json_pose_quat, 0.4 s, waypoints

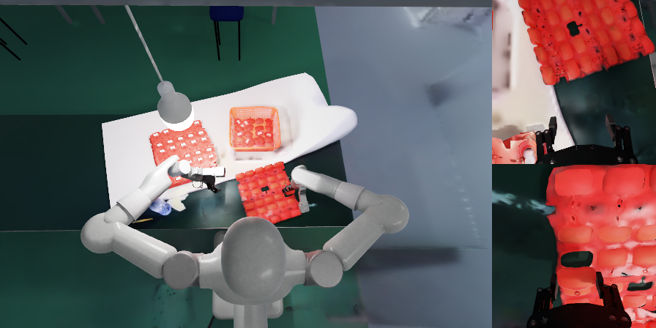R 360 -225 58, 1 1 -100, -30 95 1, 52. L 376 151 154, 0 -57 -82, -100 0 0, 69. Camera 59 35 1272, 35 -2 -94, -1 -100 2
{"right": {"position": [0.360, -0.225, 0.058], "rotation": [0.004, -0.150, 0.989, 0.007], "gripper": 0.052}, "left": {"position": [0.376, 0.151, 0.154], "rotation": [0.211, 0.675, -0.674, 0.214], "gripper": 0.069}}

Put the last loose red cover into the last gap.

{"right": {"position": [0.357, -0.225, 0.052], "rotation": [-0.001, -0.151, 0.988, 0.007], "gripper": 0.046}, "left": {"position": [0.375, 0.153, 0.153], "rotation": [0.211, 0.677, -0.673, 0.212], "gripper": 0.070}}
